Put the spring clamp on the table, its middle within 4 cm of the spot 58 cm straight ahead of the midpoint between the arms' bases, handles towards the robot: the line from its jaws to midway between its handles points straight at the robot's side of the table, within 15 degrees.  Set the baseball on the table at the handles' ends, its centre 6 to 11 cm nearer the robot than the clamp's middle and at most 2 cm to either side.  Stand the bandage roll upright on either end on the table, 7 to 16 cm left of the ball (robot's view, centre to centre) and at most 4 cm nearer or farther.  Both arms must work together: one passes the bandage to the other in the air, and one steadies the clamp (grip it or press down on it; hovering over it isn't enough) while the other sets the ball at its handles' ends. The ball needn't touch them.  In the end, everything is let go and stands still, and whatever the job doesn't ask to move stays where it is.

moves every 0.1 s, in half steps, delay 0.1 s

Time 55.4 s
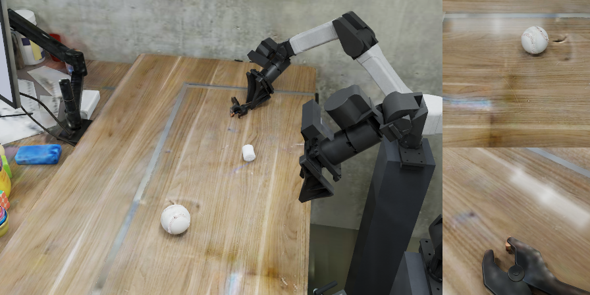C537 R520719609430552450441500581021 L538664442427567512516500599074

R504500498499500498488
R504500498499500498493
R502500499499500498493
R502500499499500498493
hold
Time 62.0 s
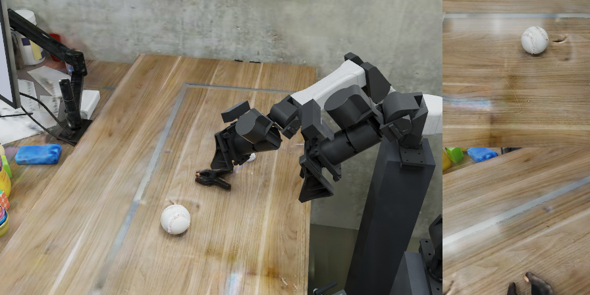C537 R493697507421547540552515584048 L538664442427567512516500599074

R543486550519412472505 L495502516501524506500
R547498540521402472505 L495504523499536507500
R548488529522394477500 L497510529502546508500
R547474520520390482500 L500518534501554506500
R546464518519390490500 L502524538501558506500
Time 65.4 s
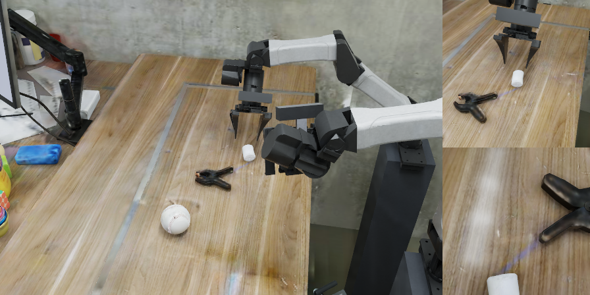C537 R515707543490582444401489502062 L531665466482541589598501519074

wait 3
R504508500500500496500
R506518499499500494500
R509538500499500489500
R512556498499500485500
R515570499499500482500
R515570499499500482500
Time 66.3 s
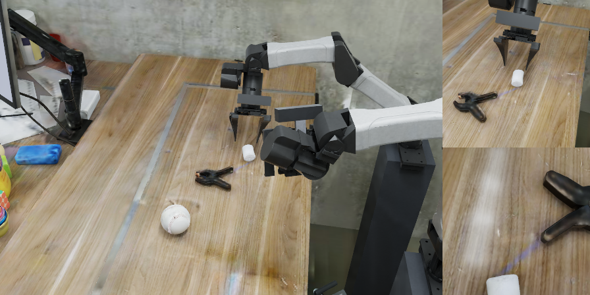C537 R515710543492582444400492502062 L531665465482541590598501519074

R513552500499500485500
R511540499501500488500
R506524499501500493500
R504510500
R504506500
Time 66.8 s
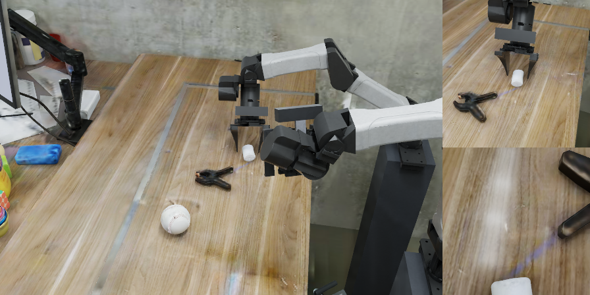C537 R517718543498582443400499502062 L531665465483541590598501519074

R504506500
R504506500
R504506500
R504506500
R504506500
R503506501
R502506499
R502506499
R500506500
R500504500
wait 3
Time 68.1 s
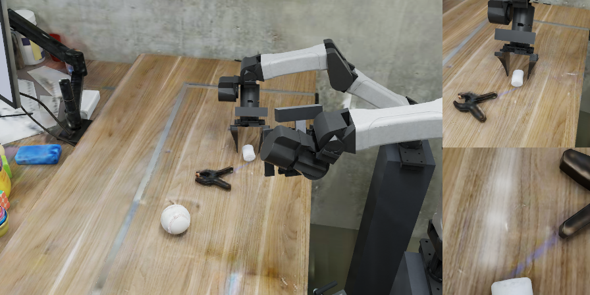C537 R517719543498582443400499502062 L531665465483541590598501519074

hold
R500500500500500500493
R500502500500500500493
R500500500500500500487
R502502499500500500487
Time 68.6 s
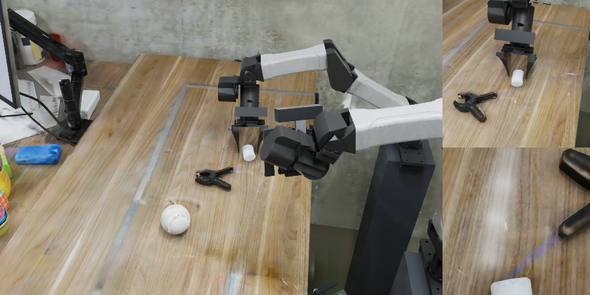C537 R517719543498582443400499502050 L531665465483541590598501519074

R500500500500500500487
R503502501500500500487
R502502499500500500487
R504502500501500497487
R504502500501500497493
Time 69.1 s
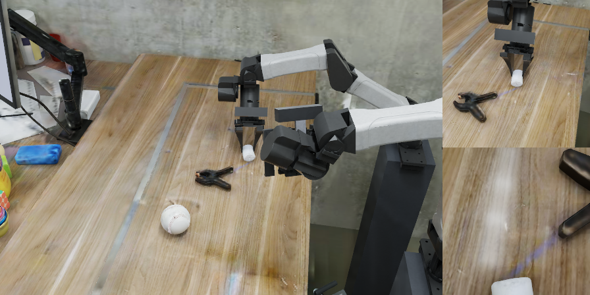C537 R517719543498582443400499502030 L531665465483541590598501519074

R502500499500500500487
R500500500500500500493
R503500501500500500493
R502500499500500500493
hold
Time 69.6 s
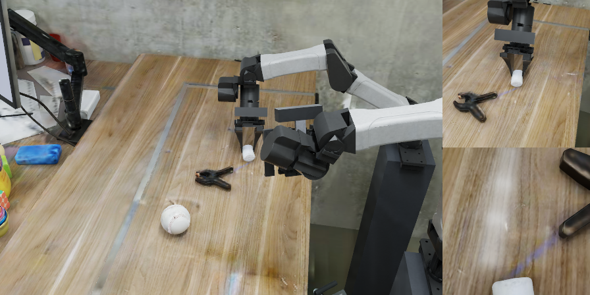C537 R517719543498582443400499502029 L531665465483541590598501519074

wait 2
R503496501
R502490499
R497466499499500507490
R489440501501500515490
R493406490495502521490
R494370481488506529490
R510346451472516531490
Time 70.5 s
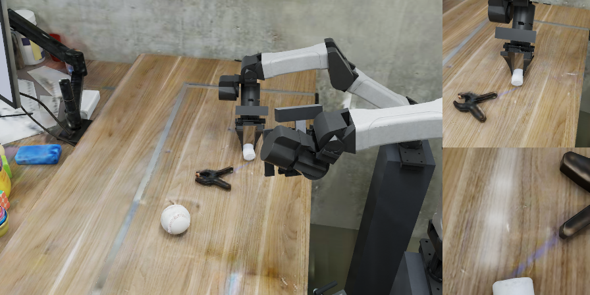C537 R517716543497582443400497502028 L531665465483541590598501519074

R530342425454526528490
R561358394431532515490
R584378375416534505490
R603392362408530493490
R619398354403524484490
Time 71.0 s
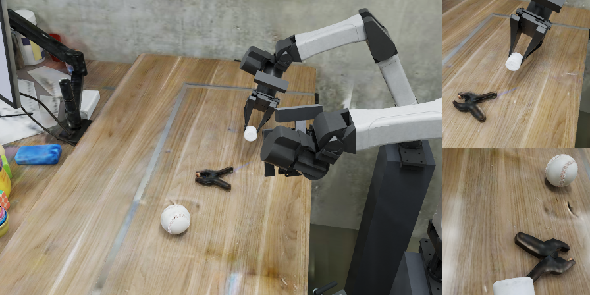C537 R518692530463555425407472524028 L531665465483541590598500519074

R612416371411518475490 L499498503
R608442393420512462490 L499498507
R574486430443508454490 L503494526507502496500
R548516458461506453490 L504490545512506493500
R523522479478504464490 L511482574520510487500
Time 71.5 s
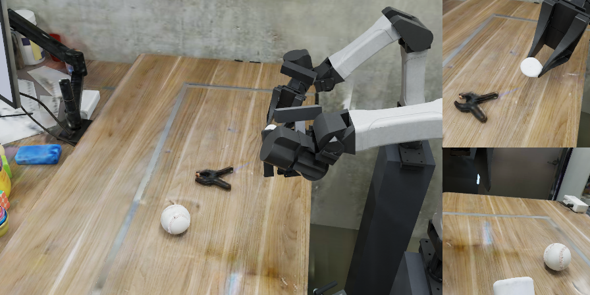C537 R529678509454514412412484544028 L530665466482540590598501519074

R508526489487502473490 L519478599526514481500
R505530493494502481490 L525478609530516472495
R505518493496502489490 L531480611530516463495
R506502494497500495490 L531482608530518459500
R506500494 L534492604526518452500
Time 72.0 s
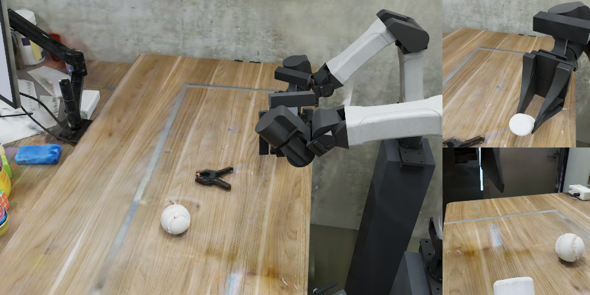C537 R530682508454514412411498546028 L530660485491524597600498509068

R506498494 L529512591518516449500
R506498494 L522526579511512449500
R504498495 L511540562503508455500
R504498495 L504546550499504460500
R506498494 L500538538498502471500
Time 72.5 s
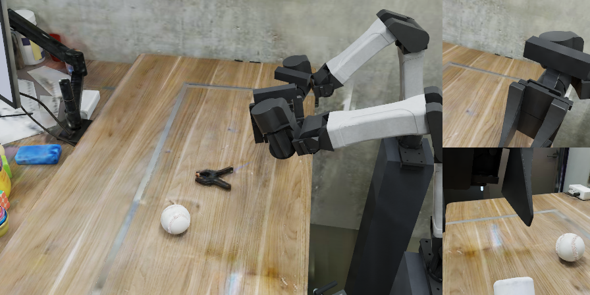C537 R530682508454514412411499546028 L531663500503514599598479500069

R506500494 L498526530498500483500
R506498494 L500512521499500489500
R506498494 L500508516499500494500
R506500494 L499506514
R506498494 L499506514
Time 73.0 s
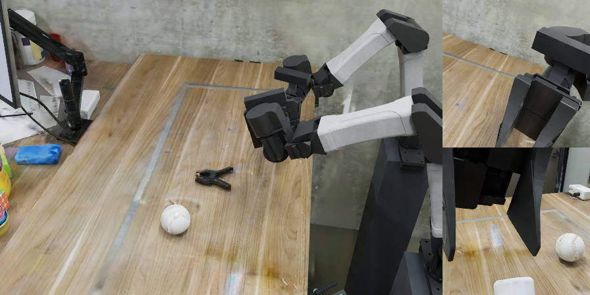C537 R530682508454514412411499546028 L531667503505514599595470499069

R504498495 L499504514
R504498495 L498504513
R504498495 L498504513
R506498494 L498504513
R506498494 L498504513
R504500495 L499504514
R504498495 L498502513
R504500495 L498498508
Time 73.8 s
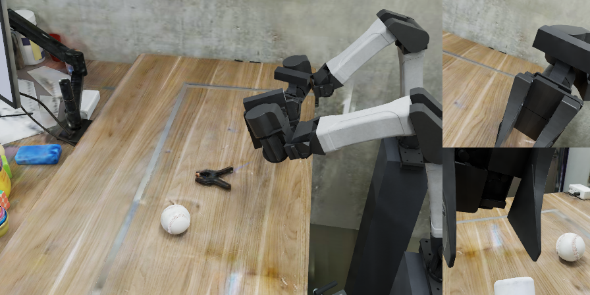C537 R530682508454514412411499546028 L531668504506514599595469499069

R504500495 L496496505
R504498495 L496496505
R504500495 L496496505
R504500495 L496496505
R504500495 L496496505
R504498495 L496496505
R504500495 L496496505
R504498495 L496496505
R504498495 L496496505
R504500495 L496496502
R503500496 L496496502
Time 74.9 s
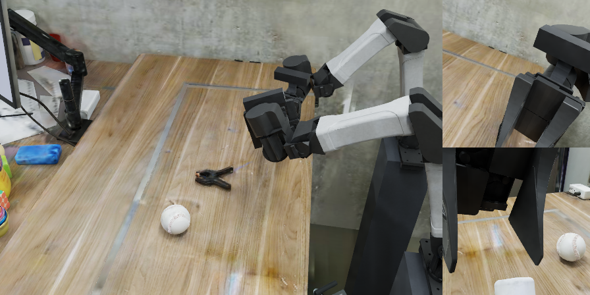C537 R530682508454514412411500546028 L531668505506514599595468499069

R503500496 L496496502
R504500498 L496496502
R504500498 L496496502
R504500498 L498494501
R503500496 L498494501
R504500498 L498494501
R504500498 L498494501
R504500498 L498494501
R504500498 L496500502500500500500
R504500498 L495506503
R504500498 L493520504497500495500
R504500498 L491532505495500491500
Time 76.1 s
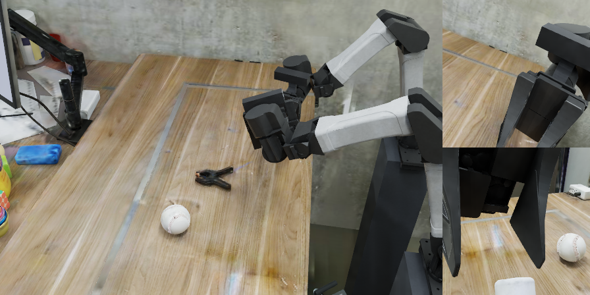C537 R530682507454514412411500546028 L531669505506515599595468499069

L489538506497500490500
L488538507497500490500
L491526505497500495500
L494518506498500496500
L495502503
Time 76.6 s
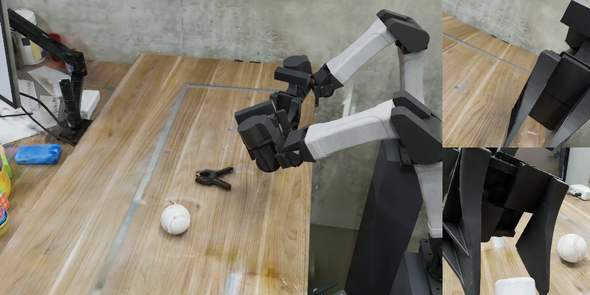C537 R530682507455514412411500546027 L530677506507517598592460500069

L496496502
L496494502
L496494502
L496494502
L496494502
L496494500
L496494500
L496496500
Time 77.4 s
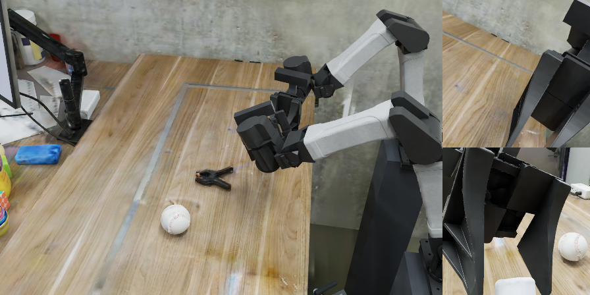C537 R531682507455514412411500546027 L529678506507517598592460500069

hold
hold
hold
hold
hold
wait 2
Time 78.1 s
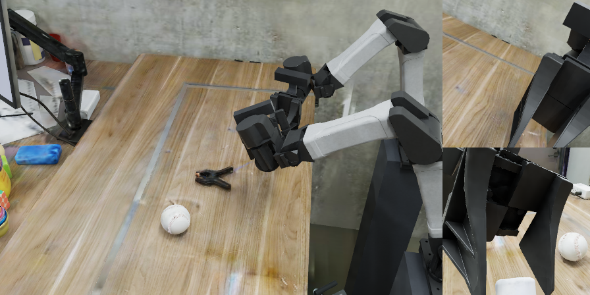C537 R531682507455514412411500546027 L529677506507517598592461500069

hold
L502500499500500500493
L502500499500500500493
L500500500500500500487
L502500499500500500487
L502500499500500500487
L502500499500500500487
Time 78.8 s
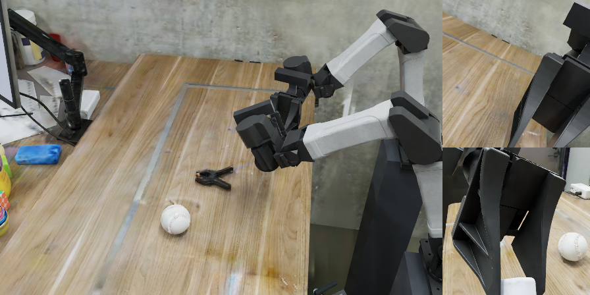C537 R531682507455514412411500546027 L529677506507517598592461500045

L500500500500500500493
L499500498500500500487
L499500498500500500487
L499500498500500500487
L499500498500500500493
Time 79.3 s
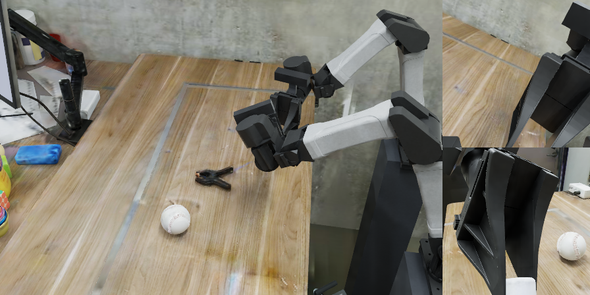C537 R531682507454515412411500547027 L529677506507517598592461500027

L499502498500498500493
L499502498500500500493
hold
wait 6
R502498499500500500540
R502498499500500500540
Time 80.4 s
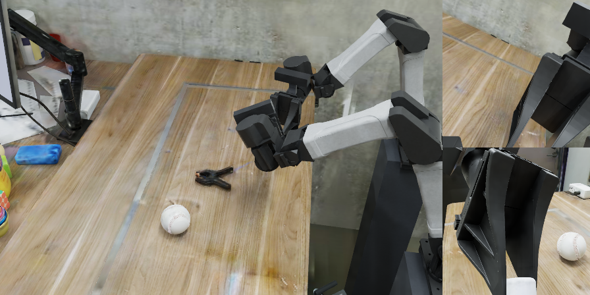C537 R531682507454514412411500546032 L529677506507517598592461500027

R500500500500500500537
R498504501500502500515
R496508502 L503496501
R495510503 L503496501
R496512502 L502496499
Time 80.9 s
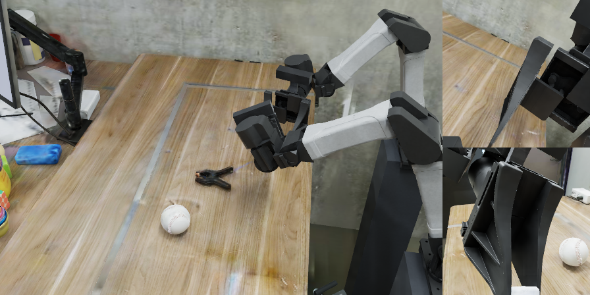C537 R531680507455513411411498545073 L529678506507517598592460500027

R497512504502504495500 L500496500
R499512507502504495500 L500496500
R506508524502504495500 L499490494
R515506540 L496484489
R516504562505506497500 L486480478497490506490
R510506586509510495500 L473476467493480513490
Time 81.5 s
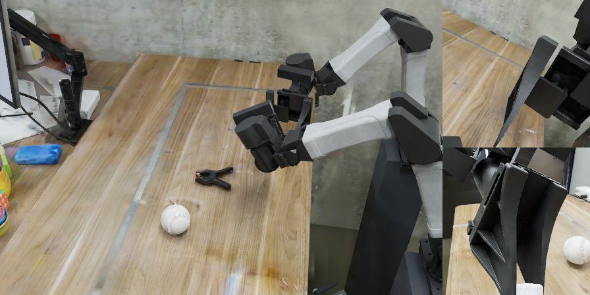C537 R534680508457514411410501544073 L530678506508518598591458500027

R489510593518512495493 L459490449482460521490
R468510588525514496493 L450496438471442527490
R438500584533514502491 L451512431459428529490
R416492584538516507500 L445528428453420526490
R408510591540520503493 L438546424446416518490
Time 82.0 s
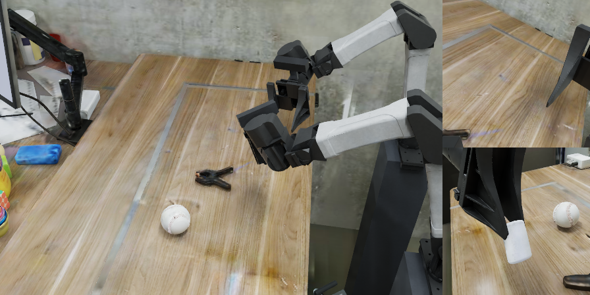C537 R535680523455528415413510549060 L522680498479532592591471531026

R410534594543522495500 L438556420444414510490
R421542586537522493492 L446558425445420503490
R430538577534518495500 L454556423446422497490
R448532560526514497500 L457554433456434494490
R460530549520512498500 L453554446466446491490
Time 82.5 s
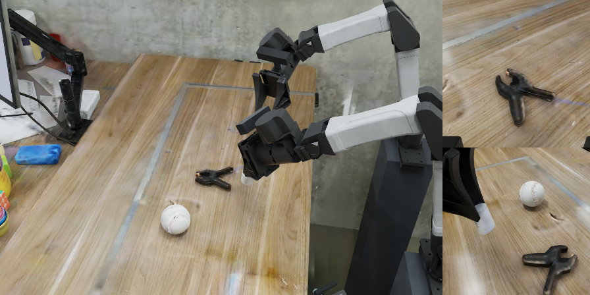C537 R525680533451544425417504556049 L512691486443559558567493574026

R471530539515510499500 L455554468477464492490
R475530534511510496500 L466554484486476492490
R478530530510508497500 L479538495493486495490
R478530530509508495500 L488522502498492496490
R479530528509508495500 L491504505
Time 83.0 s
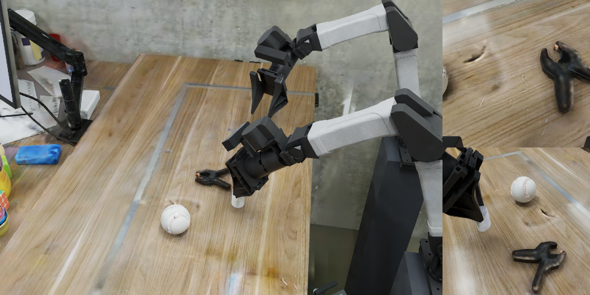C537 R523680535450547427418501557049 L506704480439570538554501584026

R479530528509508495500 L494494506
R479530528509508495500 L497492506
R479528528509508495500 L497492506
R479528528509508495500 L497492506
R479528528507508496500 L497494506
R479528528507508496500 L497494504
R479528528507508496500 L498494505
R479528528507508496500 L498494505
R479528528507508496500 L498494505
R479528528507508496500 L498494505
R479528528507506496500 L498494505
R483524523507506496500 L498494505
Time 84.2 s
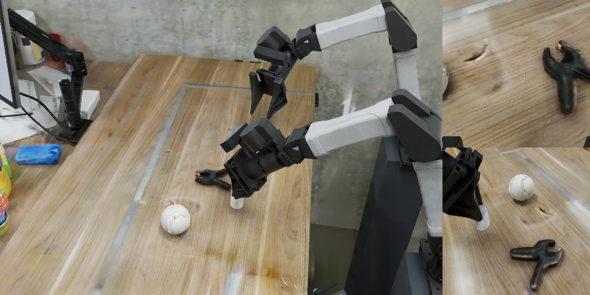C537 R522682536449548428419501558049 L506704480439570537553501585026

R490514515505504497500 L497496504
R493506508 L498496501
R494504506
R494506506
R494506506
R494506506
R494506506
R494506506
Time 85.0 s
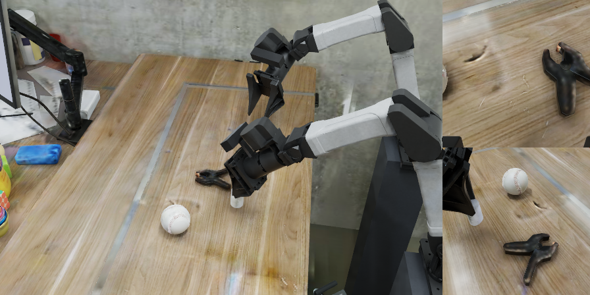C537 R521683538448549430420500560049 L506704481439570537552500585026

R496506505
R499506503
R499504503
hold
hold
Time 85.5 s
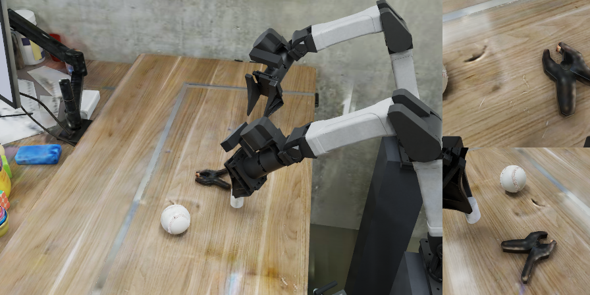C537 R520684539448550431420500560049 L506704481439570537552500585026

L500502500
L500504500499500498490
L502514499
L504524498497500495490
L505534497495500491490
L507544496494500489490
L507544496494500489490
L508540498495500491490
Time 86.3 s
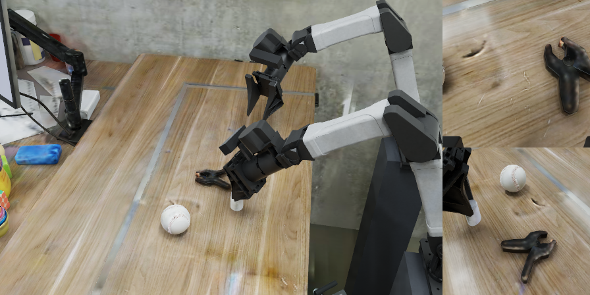C537 R520684539448550431420500560050 L506707481440572536552500586026

L508532498496500493490
L508528498496500493490
L506522499499500494490
L506518499
L506516499
